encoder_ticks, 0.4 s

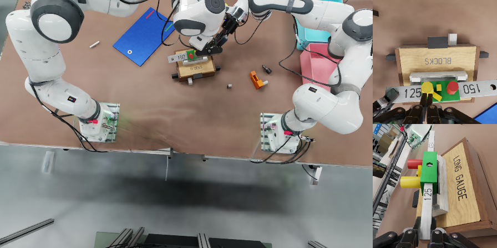R joints 146 -81 -105 -104 -23 112 -41, 390 -109 119, -68 52 -52, 69 19 -70, 14. L joints -21 28 -48 -102 35 118 83, 330 -36 200, 17 4 -98, -23 97 0, 1. Camera -246 9 1035, 22 1 -98, 6 -100 0
3712,1126,848,860,1792,3317,1585,14,1810,2363,1501,889,2451,3396,2991,1

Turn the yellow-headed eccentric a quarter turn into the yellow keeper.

3646,1169,861,722,1704,3460,1567,0,1806,2366,1503,895,2453,3392,2990,2
